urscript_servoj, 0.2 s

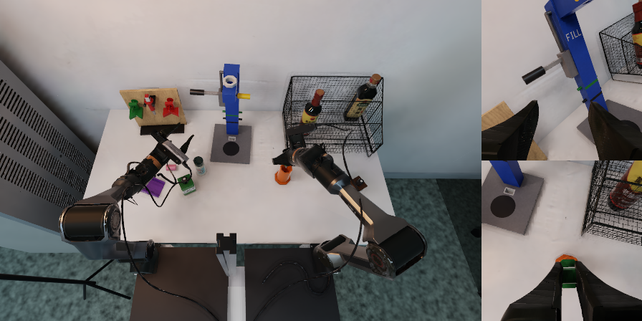R joints 28 75 -54 -17 44 23, 301 -176 207, 51 7 -86, 23 -97 6, 14. L joints 2 86 -27 45 -61 -2, 367 174 240, 83 -56 -5, -53 -73 -43, 50. Camera -110 0 965, 46 -2 -89, 0 -100 2
servoj([0.4838, 1.3076, -0.9388, -0.2909, 0.7720, 0.4041]) # right
rq_move(219) # right
servoj([0.0324, 1.5079, -0.4785, 0.7774, -1.0602, -0.0420]) # left
rq_move(127) # left

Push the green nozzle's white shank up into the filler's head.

servoj([0.4841, 1.2820, -0.9685, -0.2494, 0.7464, 0.2986]) # right
rq_move(254) # right
servoj([-0.0060, 1.4479, -0.4764, 0.8821, -1.0577, -0.0355]) # left
rq_move(126) # left
